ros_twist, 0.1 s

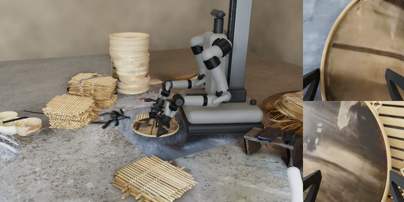R 429 -19 64, 39 37 -84, 17 -93 -33, 90. L 422 205 66, 48 -20 -85, 1 -97 24, 90. Base. Camera 553 1965 908, -5 -94 -34, -100 5 0

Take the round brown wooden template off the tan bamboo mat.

right_twist: {linear: {x: 0.032, y: 0.166, z: 0.027}, angular: {x: 0.12, y: -0.02, z: 0.09}}
right_gripper: {position: 0.089}
left_twist: {linear: {x: -0.003, y: 0.161, z: 0.003}, angular: {x: 0.10, y: 0.02, z: 0.12}}
left_gripper: {position: 0.089}
cmd_vel: {linear: {x: 0.000, y: 0.002}, angular: {z: 0.03}}
